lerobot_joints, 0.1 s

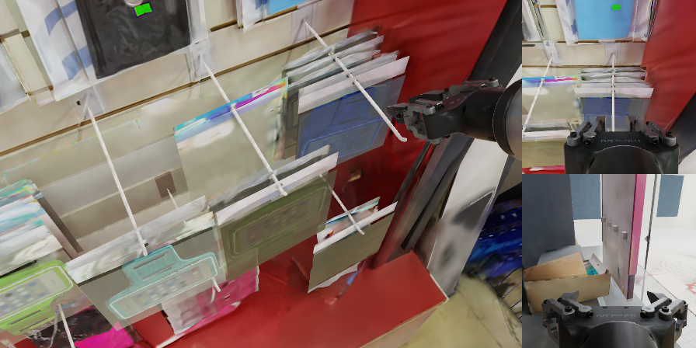R joints -105 58 71 134 43 -33 -23, 420 -340 693, 93 26 -27, 27 -96 -1, 102. L joints 108 -11 -67 -96 -106 33 -39, 526 656 625, 65 37 -66, 50 -86 1, 31. Camera 123 793 1071, 55 5 -83, 7 -100 -1
{"right_j1.pos": -105.2, "right_j2.pos": 58.3, "right_j3.pos": 71.4, "right_j4.pos": 133.7, "right_j5.pos": 42.7, "right_j6.pos": -33.2, "right_j7.pos": -22.8, "right_grip.pos": 100, "left_j1.pos": 107.5, "left_j2.pos": -11.1, "left_j3.pos": -67.2, "left_j4.pos": -96.1, "left_j5.pos": -106.4, "left_j6.pos": 33.0, "left_j7.pos": -39.1, "left_grip.pos": 30}

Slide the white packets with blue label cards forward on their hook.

{"right_j1.pos": -105.2, "right_j2.pos": 58.3, "right_j3.pos": 71.4, "right_j4.pos": 133.7, "right_j5.pos": 42.7, "right_j6.pos": -33.2, "right_j7.pos": -22.8, "right_grip.pos": 100, "left_j1.pos": 108.2, "left_j2.pos": -1.4, "left_j3.pos": -61.1, "left_j4.pos": -87.5, "left_j5.pos": -111.7, "left_j6.pos": 28.4, "left_j7.pos": -33.4, "left_grip.pos": 29}
